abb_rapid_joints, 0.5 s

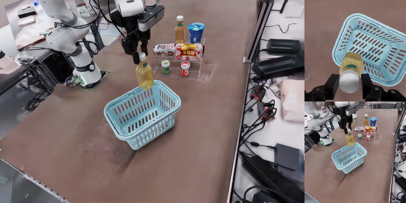R joints -10 0 -3 -103 0 103 -5, 549 -129 375, -1 0 -100, -12 -99 0, 38. Camera 878 -606 743, -37 56 -74, 90 42 -13
MoveAbsJ [-10.4,0.4,-2.7,-102.6,-0.4,102.7,-5.2], vmax, fine, tool0;
g_MoveTo 38.5;

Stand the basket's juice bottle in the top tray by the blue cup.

MoveAbsJ [-6.5,-4.8,1.3,-109.2,-0.4,104.4,-2.1], vmax, fine, tool0;
g_MoveTo 0.3;
